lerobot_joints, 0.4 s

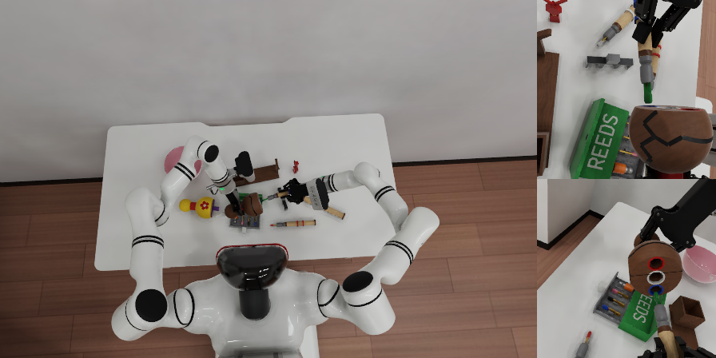R joints 35 79 -131 -64 -55 -58 60, 342 -103 153, 6 74 -67, 89 26 37, 16. L joints -70 -100 120 47 -86 -93 39, 297 54 157, -31 -21 -93, -93 -15 34, 30. Camera 42 -31 1300, 30 -2 -95, -6 -100 0
{"right_j1.pos": 35.4, "right_j2.pos": 78.8, "right_j3.pos": -130.8, "right_j4.pos": -64.4, "right_j5.pos": -55.1, "right_j6.pos": -58.2, "right_j7.pos": 60.1, "right_grip.pos": 26, "left_j1.pos": -70.4, "left_j2.pos": -100.4, "left_j3.pos": 119.8, "left_j4.pos": 47.5, "left_j5.pos": -85.5, "left_j6.pos": -92.8, "left_j7.pos": 39.2, "left_grip.pos": 48}

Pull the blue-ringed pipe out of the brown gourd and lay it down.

{"right_j1.pos": 35.3, "right_j2.pos": 78.4, "right_j3.pos": -130.2, "right_j4.pos": -62.5, "right_j5.pos": -54.4, "right_j6.pos": -59.9, "right_j7.pos": 58.8, "right_grip.pos": 0, "left_j1.pos": -70.4, "left_j2.pos": -100.4, "left_j3.pos": 119.8, "left_j4.pos": 47.5, "left_j5.pos": -85.6, "left_j6.pos": -92.8, "left_j7.pos": 39.2, "left_grip.pos": 0}
